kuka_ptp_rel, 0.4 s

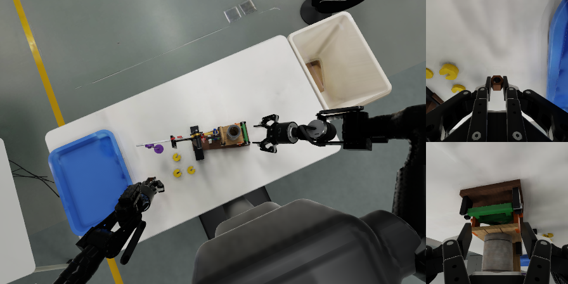R joints 51 -40 -21 87 63 -1 -1, 301 -153 91, 28 54 -80, -91 42 -3, 62. L joints -34 50 -5 -100 88 -15 26, 269 301 54, 36 -10 -93, 25 97 0, 22. Camera 235 51 926, 11 -4 -99, -33 -94 0

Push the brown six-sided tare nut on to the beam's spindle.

R: GRIP(62.6)
L: PTP_REL {A1 0.01, A2 -0.05, A3 -0.03, A4 0.03, A5 -0.01, A6 -0.02, A7 0.02}
L: GRIP(0.0)
